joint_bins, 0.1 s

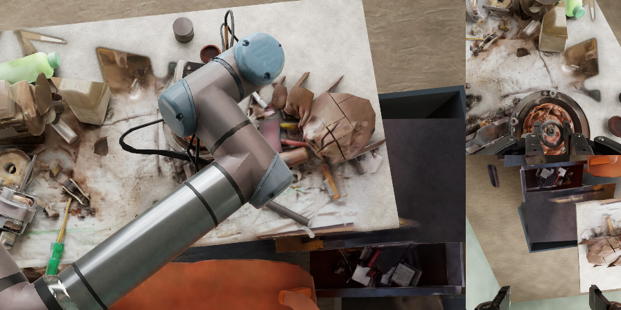R joints 44 -126 110 -94 -70 -41, 375 -504 433, 48 -1 -88, 1 100 0, 88. L joints 41 -54 63 -84 -75 45, 593 71 185, 3 35 -94, 100 -8 0, 28. Camera 274 -12 1276, 20 1 -98, 5 -100 0

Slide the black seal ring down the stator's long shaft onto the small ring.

128 128 128 128 128 128 255 128 128 129 127 128 128 0
